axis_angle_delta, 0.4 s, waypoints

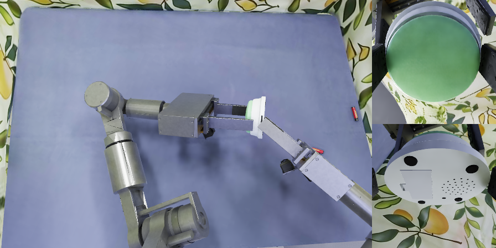R 429 26 197, 75 66 -7, -27 40 88, 94. L 450 60 191, -26 -91 34, 55 -42 -72, 73. Camera 293 271 757, 26 -13 -96, -11 -99 10

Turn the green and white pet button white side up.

right position: 0.9 0.7 0.2; rotation: -0.25 -0.95 -0.19 0.4
left position: 0.0 0.1 -0.4; rotation: -0.17 -0.67 0.73 0.3; gripper: 6.2
